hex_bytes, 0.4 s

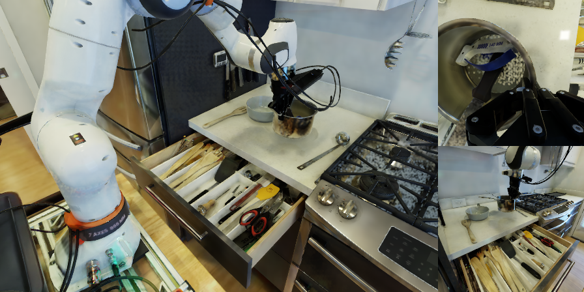R 227 486 850, 13 99 10, -73 16 -66, 5. Camera 637, -1 59 81, 100 2 0

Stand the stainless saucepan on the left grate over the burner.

80880680A7FA8007F7FFF
